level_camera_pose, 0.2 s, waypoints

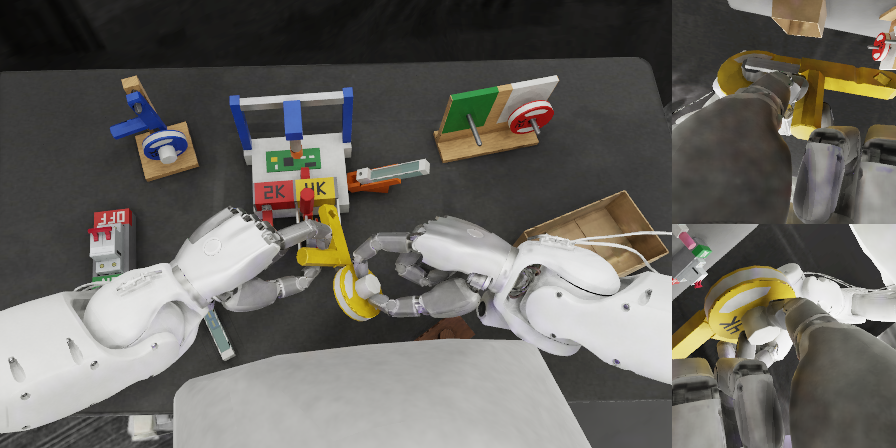R 39 637 175, -85 46 -27, 37 12 -92, 21, tips -38 -79 197, -36 -108 196, -16 -72 106, 1 -77 95, 21 -84 84. L -20 645 214, 77 60 20, 23 -55 80, 17, tips -42 82 195, -41 109 195, -17 71 106, 1 78 96, 18 81 87. Camera 840, 0 93 37, 100 0 0
R510659294415546473537512408021t500500500i500500500m500500500r500500500l500500500 L495661303577560520523445580017t500500500i500500500m500500500r500500500l500500500

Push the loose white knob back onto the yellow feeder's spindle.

R510659294415546473536512408007 L495661303577560520523445580000
